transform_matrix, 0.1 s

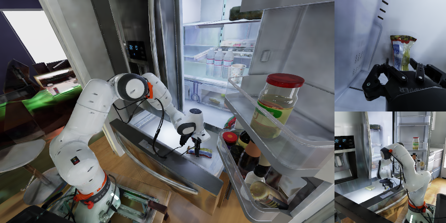R 465 -392 82, -2 -9 -100, 99 10 -3, 76. Camera -153 -471 863, 75 34 -57, 35 -93 -9
matrix: -0.099 0.995 -0.020 0.465 0.991 0.096 -0.088 -0.392 -0.085 -0.028 -0.996 0.082; gripper: 0.076

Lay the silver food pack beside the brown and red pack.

matrix: -0.105 0.994 0.009 0.472 0.991 0.105 -0.085 -0.397 -0.086 0.000 -0.996 0.076; gripper: 0.035
